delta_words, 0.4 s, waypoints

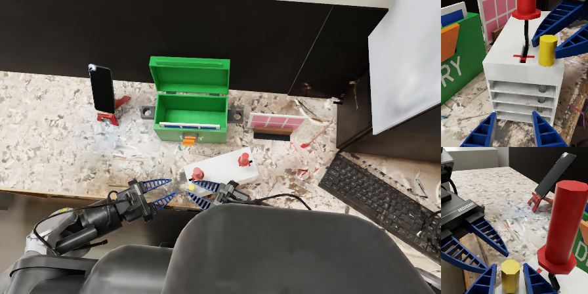R -71 784 93, -87 24 42, 44 0 90, 25. L -144 832 101, 86 25 44, 45 0 -89, 34. Camera 914, 0 97 26, 100 0 0

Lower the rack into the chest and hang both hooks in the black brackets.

R right 38 up 15 near 21 L right 14 up 39 near 1 tipaway 3 ccw 5 tipright 4 open 1
